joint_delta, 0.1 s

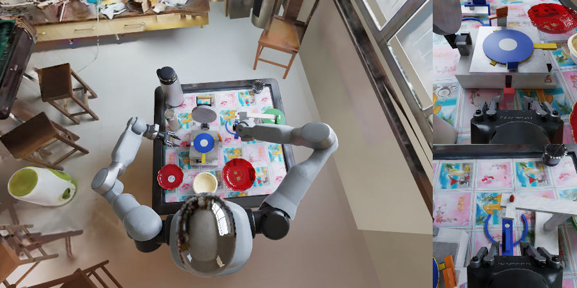R joints -141 -53 74 101 145 -6 42, 559 -205 156, 45 -2 -89, -4 -100 0, 36. L joints 19 -45 30 -60 -17 -4 76, 508 181 92, -9 -67 -74, -99 12 1, 44. Camera 19 -27 1361, 34 -2 -94, -8 -100 0

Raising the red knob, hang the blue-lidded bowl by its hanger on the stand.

R497497500498500502500499 L500501501499499499496501
